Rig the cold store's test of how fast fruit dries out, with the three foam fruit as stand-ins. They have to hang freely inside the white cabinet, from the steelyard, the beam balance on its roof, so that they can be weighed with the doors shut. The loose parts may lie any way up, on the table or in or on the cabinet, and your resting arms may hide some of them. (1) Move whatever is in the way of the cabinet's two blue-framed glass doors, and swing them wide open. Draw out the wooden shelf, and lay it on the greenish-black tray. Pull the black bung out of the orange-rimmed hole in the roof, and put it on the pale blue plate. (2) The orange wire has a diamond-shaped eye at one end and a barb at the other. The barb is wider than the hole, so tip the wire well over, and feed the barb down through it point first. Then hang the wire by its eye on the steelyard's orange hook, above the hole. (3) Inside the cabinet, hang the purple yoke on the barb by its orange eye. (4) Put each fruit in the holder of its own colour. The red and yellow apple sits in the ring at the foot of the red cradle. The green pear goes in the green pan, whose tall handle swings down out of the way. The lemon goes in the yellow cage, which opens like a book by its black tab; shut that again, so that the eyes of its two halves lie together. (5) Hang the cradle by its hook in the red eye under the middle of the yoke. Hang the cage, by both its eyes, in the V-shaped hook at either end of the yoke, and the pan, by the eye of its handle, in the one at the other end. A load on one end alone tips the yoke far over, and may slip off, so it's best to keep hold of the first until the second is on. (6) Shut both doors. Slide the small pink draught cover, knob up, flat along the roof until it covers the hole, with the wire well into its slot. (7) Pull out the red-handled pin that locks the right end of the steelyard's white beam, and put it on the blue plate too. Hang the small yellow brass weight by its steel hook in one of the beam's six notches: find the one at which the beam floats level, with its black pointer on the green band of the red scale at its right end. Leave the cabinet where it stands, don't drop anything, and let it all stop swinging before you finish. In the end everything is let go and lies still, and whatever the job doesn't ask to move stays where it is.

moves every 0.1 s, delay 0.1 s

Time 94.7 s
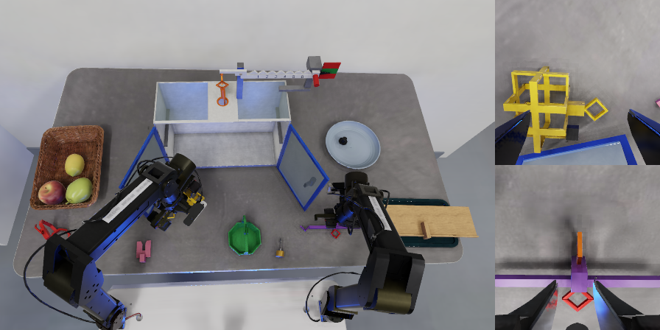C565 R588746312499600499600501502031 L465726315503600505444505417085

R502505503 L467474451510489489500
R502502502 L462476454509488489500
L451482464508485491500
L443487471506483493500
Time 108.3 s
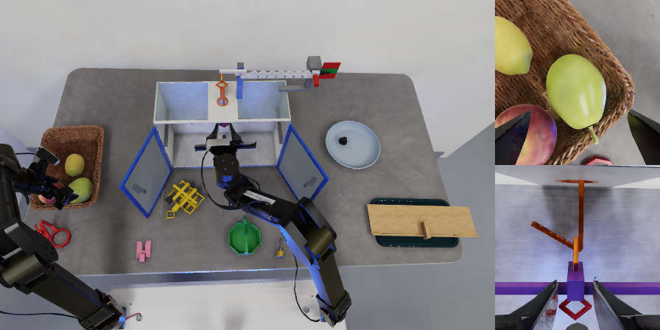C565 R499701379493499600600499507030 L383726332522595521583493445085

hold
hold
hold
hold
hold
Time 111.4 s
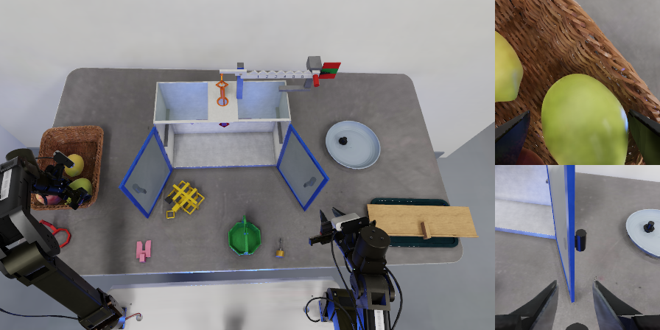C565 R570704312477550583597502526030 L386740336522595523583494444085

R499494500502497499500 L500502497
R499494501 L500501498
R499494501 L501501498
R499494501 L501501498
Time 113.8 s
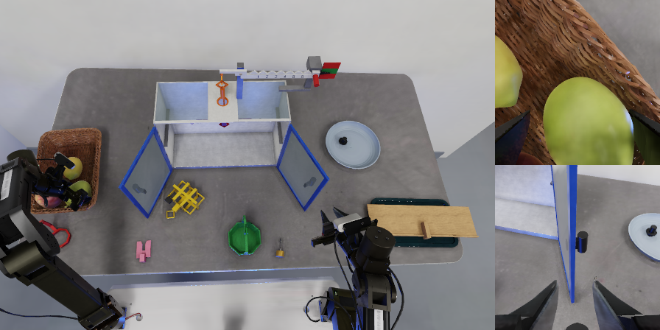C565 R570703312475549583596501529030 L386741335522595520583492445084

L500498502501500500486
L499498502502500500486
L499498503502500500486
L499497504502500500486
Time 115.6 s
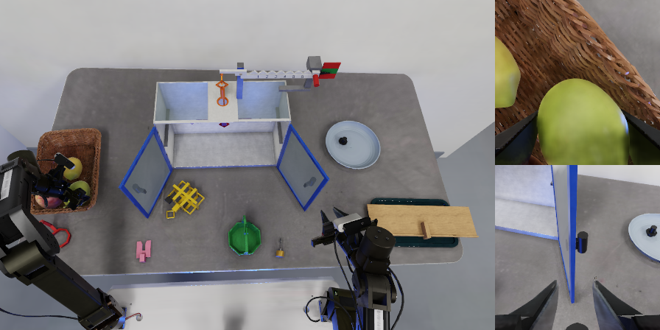C565 R570703312475549583596501529030 L386741335523595520583491445068

L500498502
L500498502
L500498502
L500498502
L500498502
L500499502
L500499502
hold
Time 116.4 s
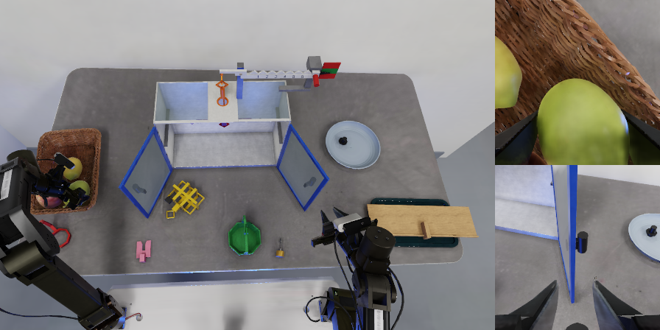C565 R570703312475549583596501529030 L386741335522595520583492445068

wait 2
L500493501
L500487500
L500479499
L499475497
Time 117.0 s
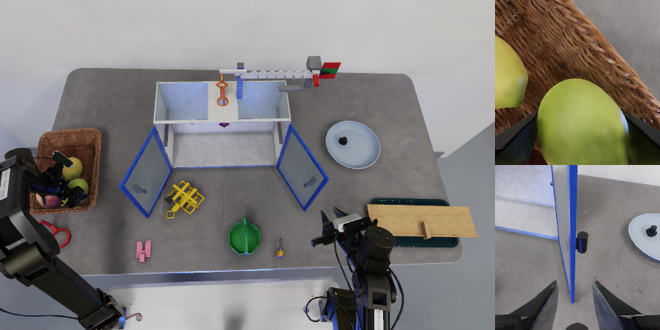C565 R570703312475549583596501529030 L385738336522595521583493445068

L499470496
L499467495
L505467490501501498490
L509468485502502499490
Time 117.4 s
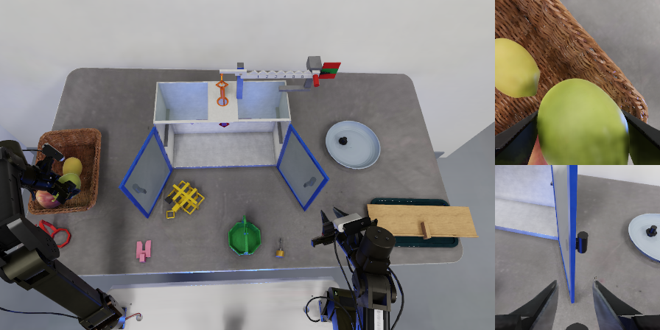C565 R570703312475549583596501529030 L384726335521595522583494445068

L524473471505505500490
L537477460507508500490
L546482455508510500490
L548486456509510501490
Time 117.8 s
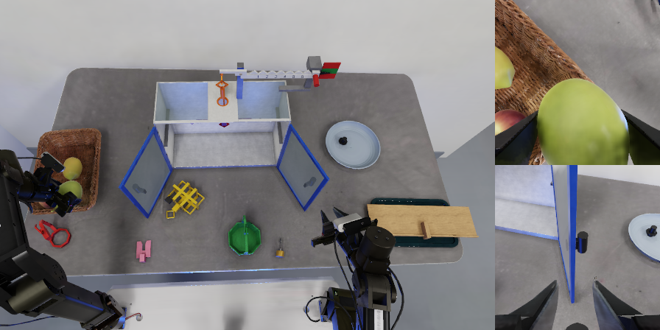C565 R570703312475549583596501529030 L394716323522594527579499439068

L550491457508509501490
L551493459507509501490
L554497461505509500490
L556500462504509499490
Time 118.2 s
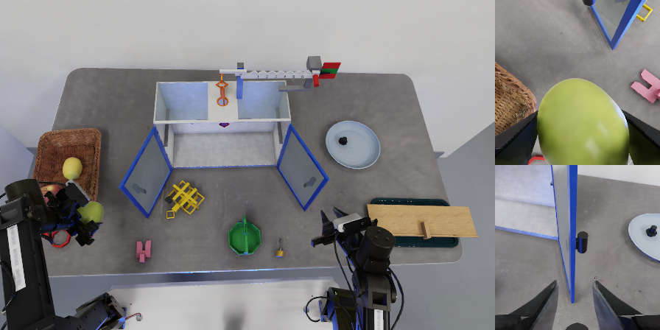C565 R570703312475549583596501529030 L415712307523591534570509429068

L557504464503510498490
L557506466502511497490
L559508472502513496490
L560509479502515496490
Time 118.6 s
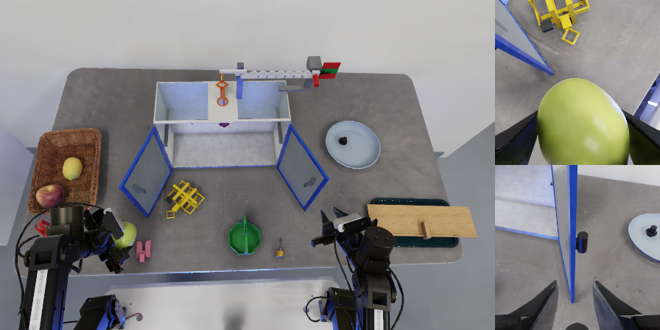C565 R570703312475549583596501529030 L438713293531589533555511417068

L562509489502515496490
L564508496501514496490
L566508505500513497490
L566508510499512498490
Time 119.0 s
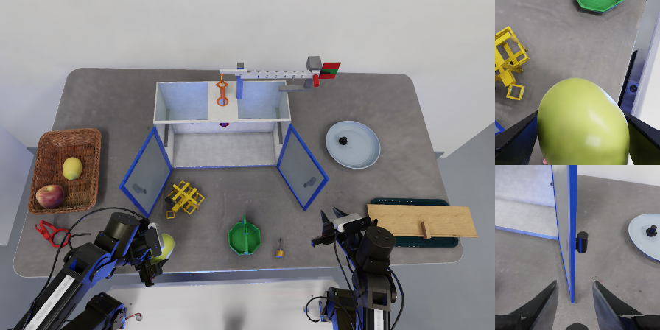C565 R570703312475549583596501529030 L462718288541588523533509406068

L567507517498512498490
L567507521497512498490
L559509520496510497490
L552510518495509496490
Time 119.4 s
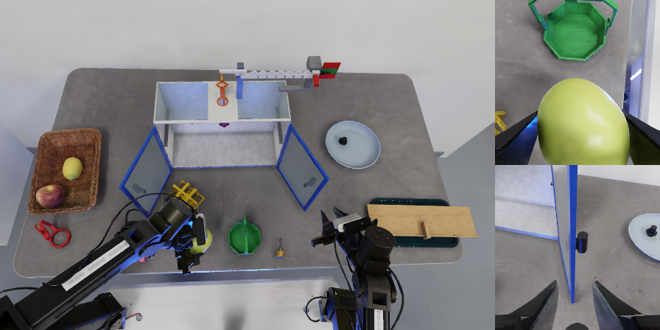C565 R570703312475549583596501529030 L486723294544589510516503401068

L537511513497506496490
L527512508499504496490
L517511504500502496490
L513509503500501496490
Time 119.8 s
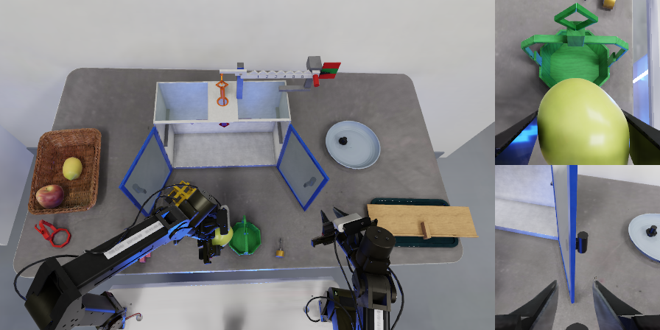C565 R570703312475549583596501529030 L499728299547588502509498400068

L509507502500501497490
L507506501
L504504501
L503502500
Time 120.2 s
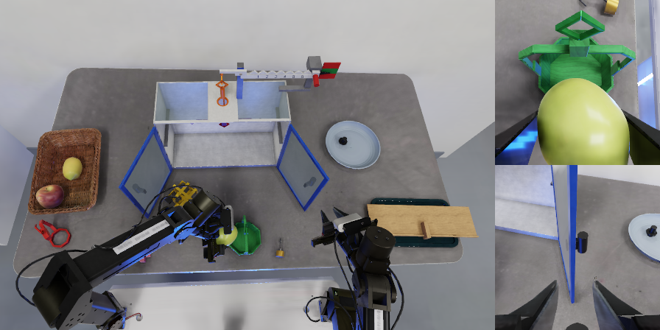C565 R570703312475549583596501529030 L501731299549587502508497400068

L502501500
L502500500
hold
hold
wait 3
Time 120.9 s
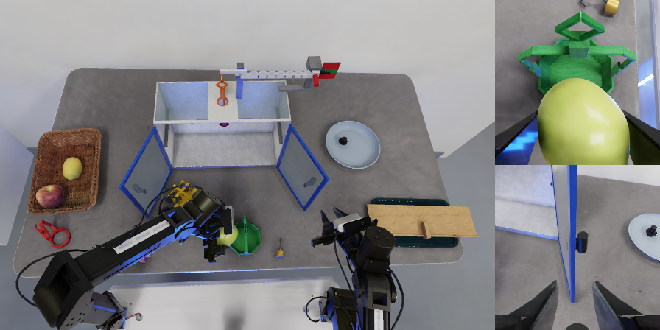C565 R570703312475549583596501529030 L502731299549587502508498400068

hold
hold
hold
L504507501
L507513502501500502490
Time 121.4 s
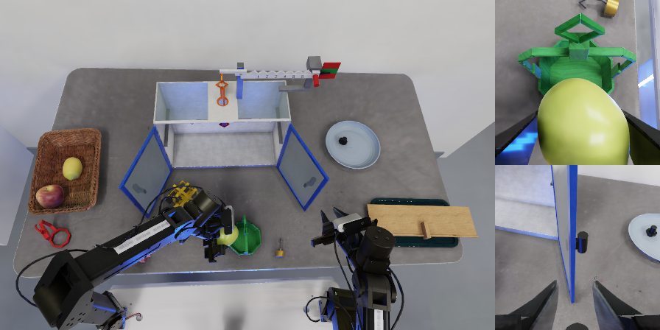C565 R570703312475549583596501529030 L502731299549587502507498400068

L510515502501500503490
L512513503501500504490
L515509504501499500490
L515507505502499497490
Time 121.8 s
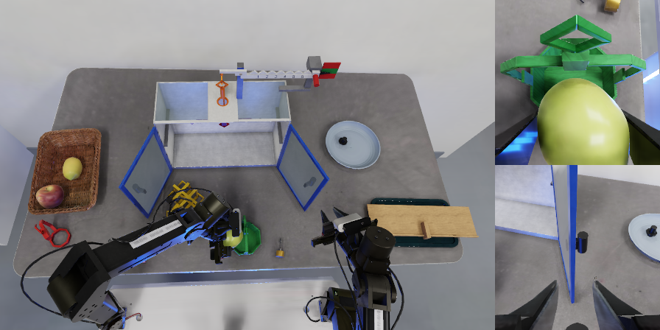C565 R570703312475549583596501529030 L506737299547588500506497400068

L515505504502499492490
L515505503501499488490
L515504502501499485490
L514502503501499486490
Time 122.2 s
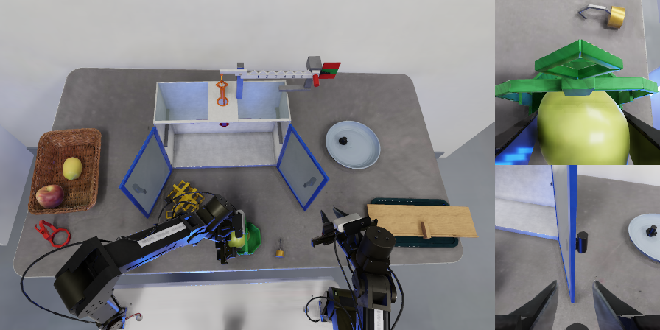C565 R570703312475549583596501529030 L511740300555583502506498400068

L511500504501499490490
L509500504501499493490
L507502503500499495490
L506503502500499496490
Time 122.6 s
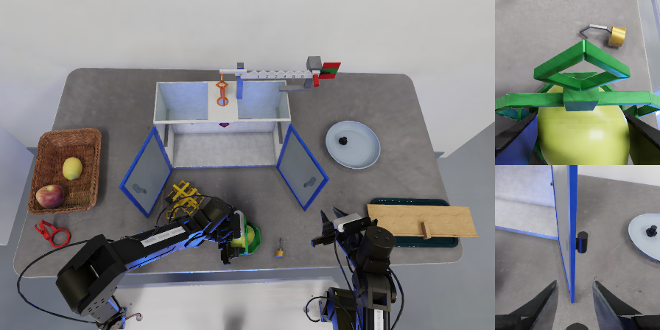C565 R570703312475549583596501529030 L515741300565576503507499400068

L505504502
L505505502
L503503501
L501501501
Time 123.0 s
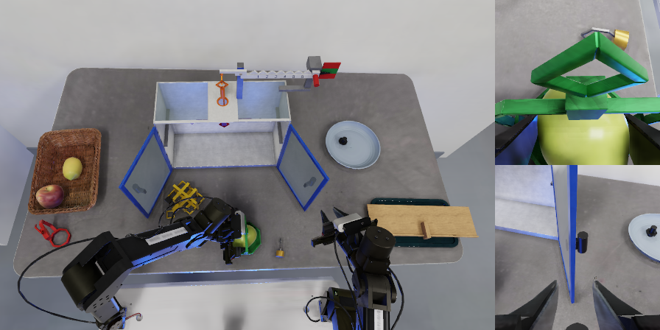C565 R570703312475549583596501529030 L516743301567574503507498400068

hold
hold
hold
L500501501500500500514
L500501501500500500508
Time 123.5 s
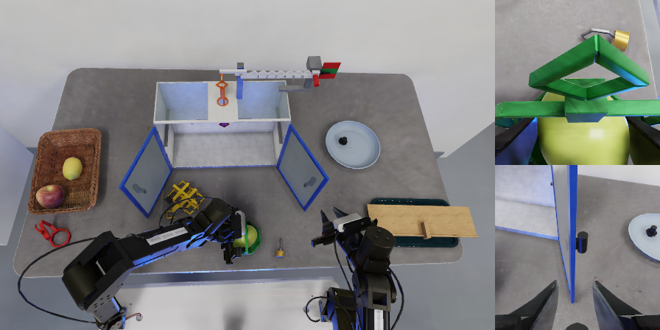C565 R570703312475549583596501529030 L517743301567574504507498400069

hold
hold
hold
hold
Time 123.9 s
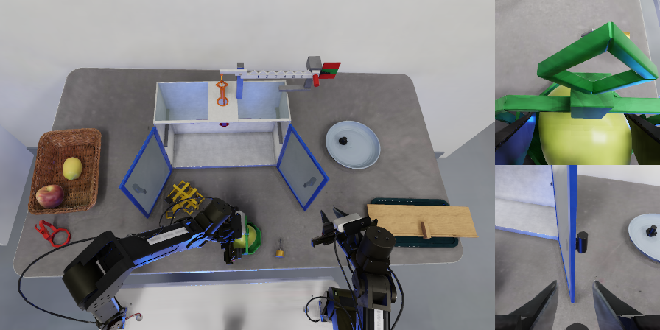C565 R570703312475549583596501529030 L517743301567574504507498400075

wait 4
L490490500
L481480500
L475474499
L475475497
L472470499498497501500
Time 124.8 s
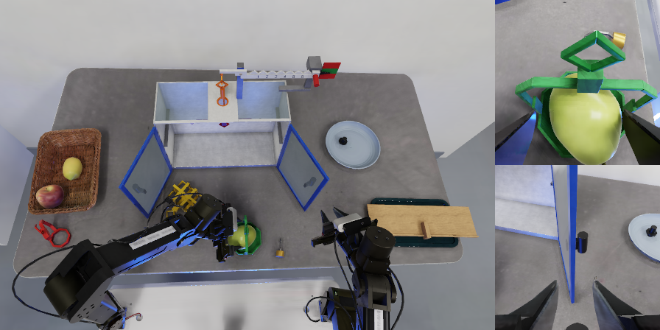C565 R570703312475549583596501529030 L510735301567574505508499400075

L471464502497493501500
L469453508495486501500
L467444513494480501500
L465440516493476502500
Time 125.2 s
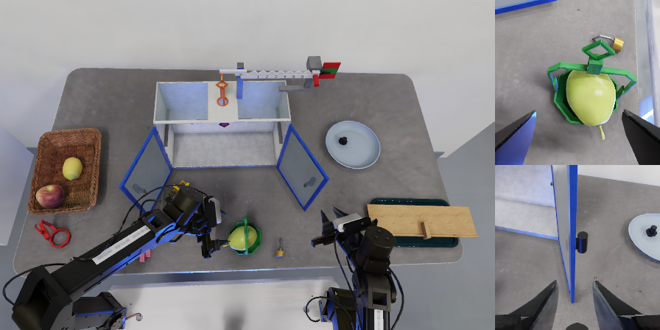C565 R570703312475549583596501529030 L499720303567574510520496402075

L463443516492475503500
L461445514491474504500
L460445514491472504500
L456448513492470505505
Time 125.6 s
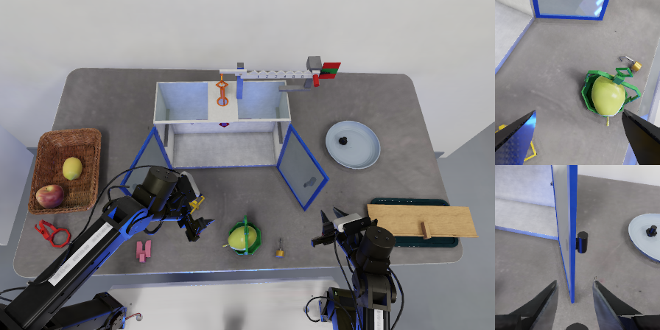C565 R570703312475549583596501529030 L487696310560576525549489414075

L451451512492469505505
L446458512492467506500
L444464511492466506500
L442475511493465507500
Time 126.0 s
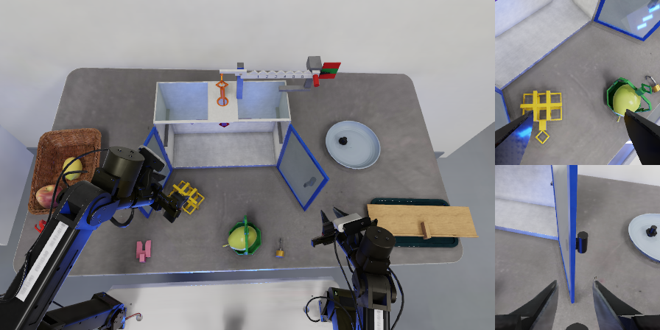C565 R570703312475549583596501529030 L469676316543581540579487440079

L440481510494464507500
L439488511495463507505
L439494511496464507505
L440503512496464508500
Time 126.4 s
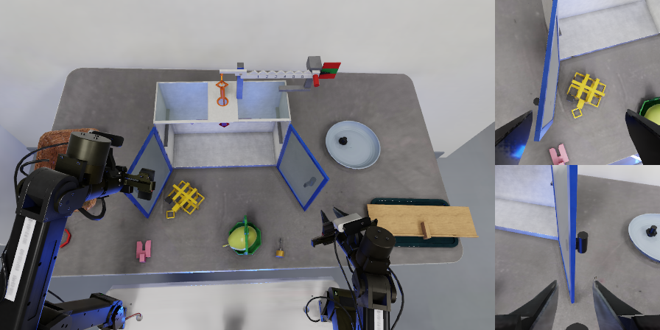C565 R570703312475549583596501529030 L448668321517586548598491482082

L440509513497464508500
L440517513497464509500
L440524513497465509500
L441532514498466509500
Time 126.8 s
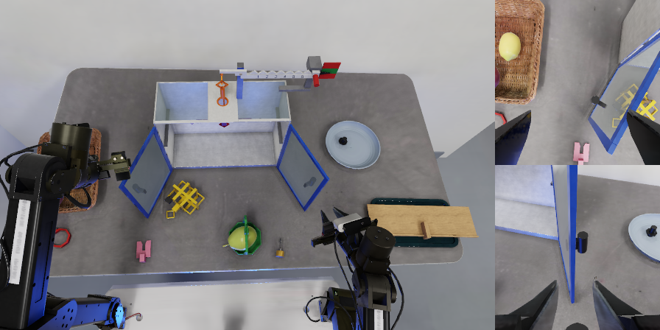C565 R570703312475549583596501529030 L426674325487590543596501526083

L443537514498466510500
L446542512498468511500
L448546510497470511500
L450548508496473512500
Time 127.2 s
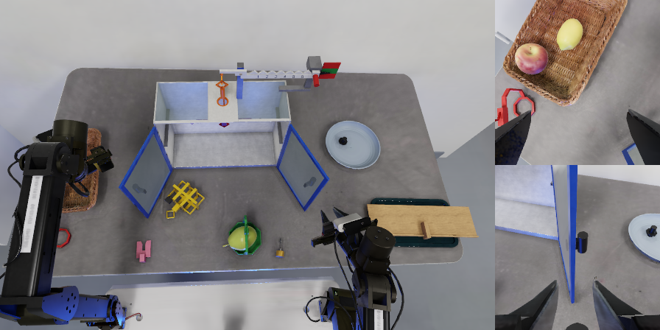C565 R570703312475549583596501529030 L406691329463589526577515562083

L452550507495474513500
L456546506493478513500
L459542505492482513500
L464535504492485512500
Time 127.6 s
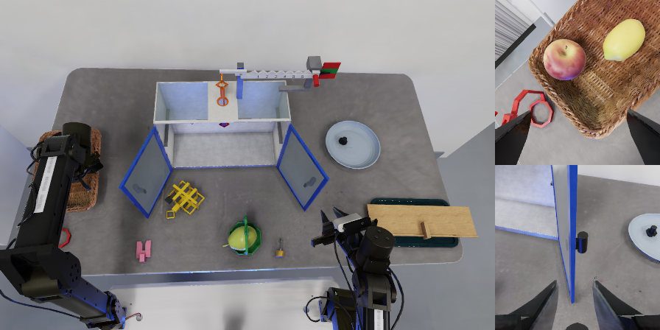C565 R570703312475549583596501529030 L389711331447585503554531578083

L468530503492487511500
L474522503494490510500
L478517502495492509500
L483510501496494508500
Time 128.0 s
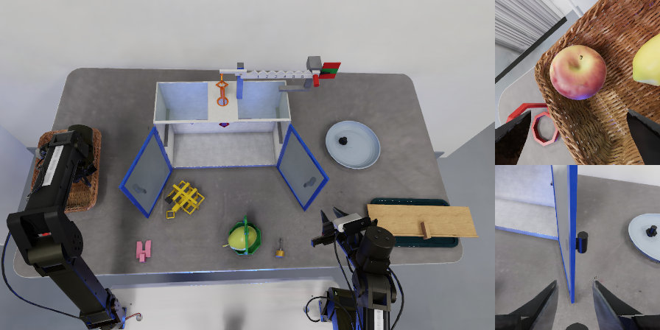C565 R570703312475549583596501529030 L379724332440579485539545581083

L486507500496495506500
L491502500498497505500
L493499498498498504500
L495497498499499504500
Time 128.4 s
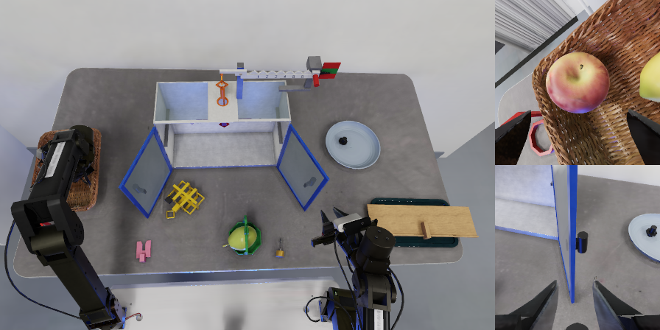C565 R570703312475549583596501529030 L376728333438576480533548581083

L496496497499499503500
L497496498499499503500
L497496498499500503500
L497497497499500503500
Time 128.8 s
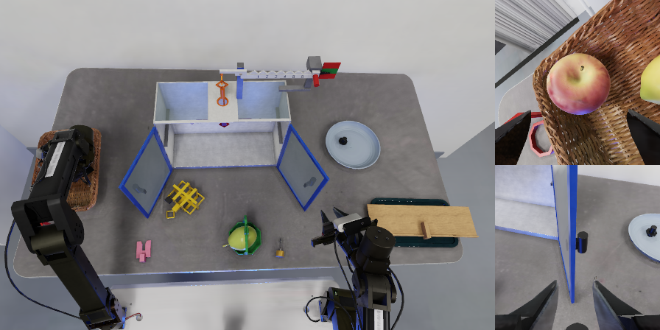C565 R570703312475549583596501529030 L375728333438575480532549581083

L497496497499500503500
L497496498498500503500
L497495498499500503500
L497495498499500503500
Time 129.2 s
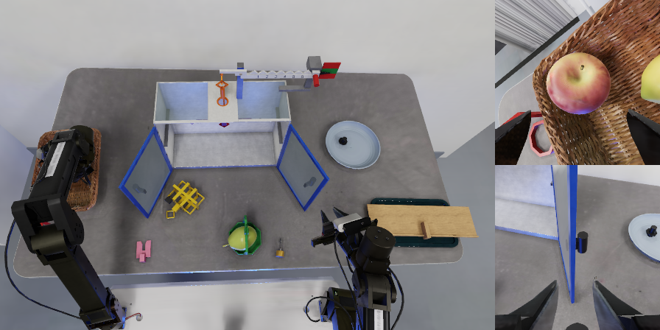C565 R570703312475549583596501529030 L375728333438575480532549581083

L497496498499500503500
L497496498499500503500
L497496498499500503500
L497496498499500503500
L491501497496504500500
L486507497493508496500
L483512498493508495500
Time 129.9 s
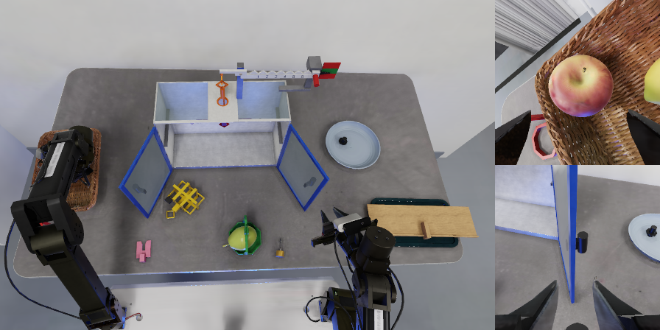C565 R570703312475549583596501529030 L374729333437575479534551579083

L485514499495507495500
L489515499497505497500
L491514498498503498500
L493511499
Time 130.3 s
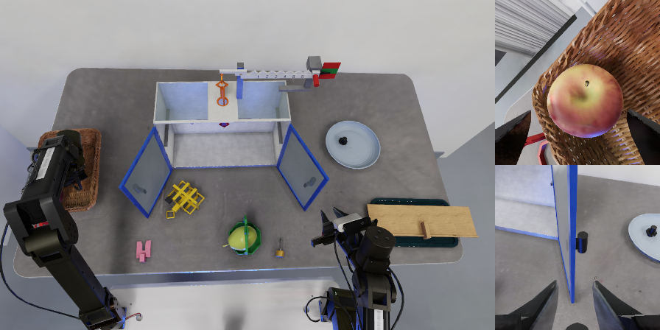C565 R570703312475549583596501529030 L368733331439577479542553574083

L496507500
L496506500
L496507499
L495508498
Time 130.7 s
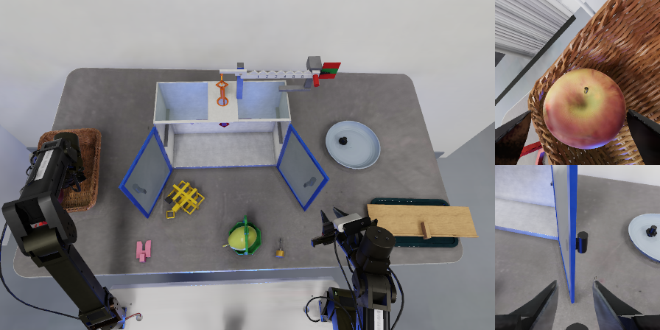C565 R570703312475549583596501529030 L366736331439577480543553573083

L496508498
L496508499
L497506500
L498504500
